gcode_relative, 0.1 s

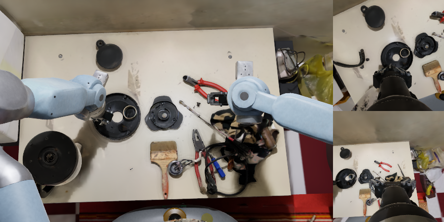R 460 -182 171, 26 -2 -96, -6 -100 0, 103. L 443 213 35, -1 0 -100, -38 -92 1, 13. Camera 107 19 1343, 27 -1 -96, -4 -100 0

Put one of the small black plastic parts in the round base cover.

T1 G91 G1 X0.0 Y0.0 Z0.0 A0.0 B0.0 C0.0 S103.6
T2 G91 G1 X0.0 Y-0.2 Z-1.8 A0.2 B0.0 C-0.2 S0.0
